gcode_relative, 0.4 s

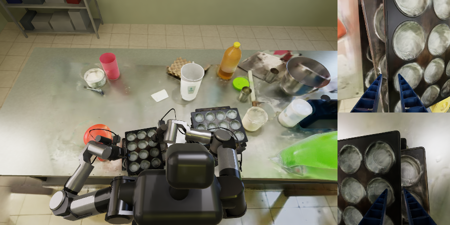R 374 93 94, 19 30 -94, 17 -95 -27, 30. L 273 289 91, 19 -34 -92, 16 -92 37, 28. Camera -96 49 1243, 52 -2 -85, -1 -100 2

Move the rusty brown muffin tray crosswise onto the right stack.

T1 G91 G1 X-0.2 Y-0.3 Z0.3 A0.0 B0.0 C0.0 S26.0
T2 G91 G1 X0.2 Y0.6 Z0.4 A0.1 B-0.1 C0.0 S25.2
